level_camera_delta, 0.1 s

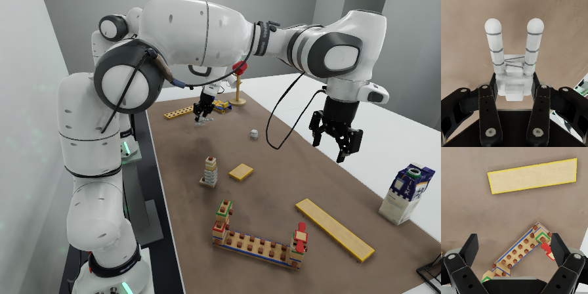R 298 369 554, -1 100 0, 39 0 -92, 87. L -113 547 1168, -34 94 -2, -66 -25 -70, 45. Camera 647, 0 53 85, 100 0 0

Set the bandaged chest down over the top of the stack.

R500500500500500500501 L501490456488532487460
